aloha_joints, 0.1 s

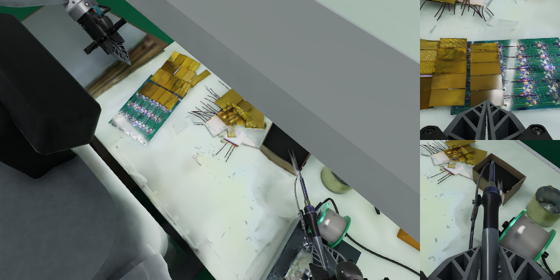R joints 21 55 -32 -138 25 21 57, 232 -271 192, 53 50 -68, 76 -64 13, 14. L joints 157 -6 -129 -82 -40 -21 -70, 279 399 99, 12 -65 -75, -98 -19 0, 0. Camera 72 -155 706, 30 31 -90, 71 -70 0
[2.743, -0.097, -2.251, -1.425, -0.690, -0.359, -1.217, 0.00, 0.369, 0.957, -0.556, -2.414, 0.434, 0.364, 0.998, 0.17]

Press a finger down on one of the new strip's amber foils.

[2.743, -0.097, -2.251, -1.425, -0.690, -0.359, -1.217, 0.00, 0.440, 0.856, -0.516, -2.440, 0.538, 0.685, 0.939, 0.00]
